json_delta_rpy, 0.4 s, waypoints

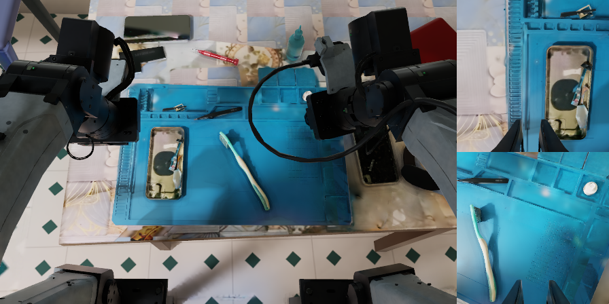R 281 -131 159, 33 28 -90, 33 -93 -17, 19. L 269 191 131, 25 -2 -97, 2 -100 2, 15. Camera 0 8 717, 37 0 -93, 0 -100 0

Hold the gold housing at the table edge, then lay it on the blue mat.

{"right": {"rotation": {"roll": 0.0, "pitch": -0.1, "yaw": 0.0}, "grip": 0.20}, "left": {"position": {"x": -6.1, "y": 13.9, "z": 13.9}, "rotation": {"roll": 1.5, "pitch": -4.1, "yaw": -1.1}}}
